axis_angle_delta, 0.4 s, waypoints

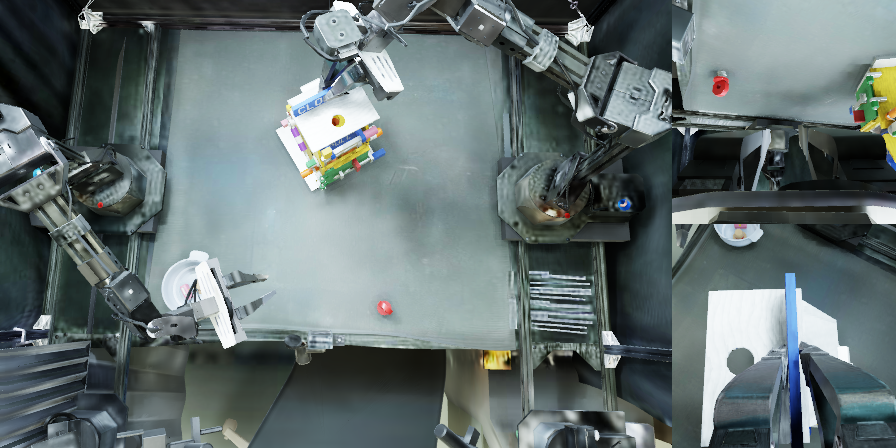R 72 5 377, -33 61 -72, 87 50 2, 7. L -216 111 176, 34 -70 -62, 91 41 3, 22. Camera -267 -11 1064, 19 0 -98, 2 -100 1

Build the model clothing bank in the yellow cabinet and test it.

right position: 4.4 -0.1 -3.6; rotation: 0.16 0.75 0.65 2.3; gripper: 0.0
left position: 0.0 0.0 0.0; gripper: 2.2
